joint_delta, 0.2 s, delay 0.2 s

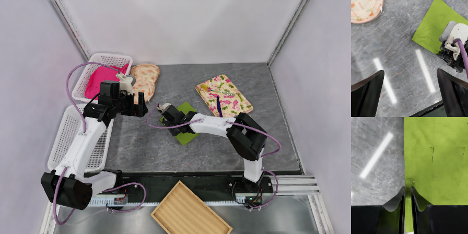R joints 55 110 72 -20 8 13, 270 49 34, 43 36 -83, 64 -77 -1, 8. L joints -12 67 64 -42 13 -4, 297 197 212, 63 -38 -68, -32 -92 21, 85. Camera -158 11 940, 49 2 -87, -1 -100 -3

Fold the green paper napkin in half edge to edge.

R403417552387321501492
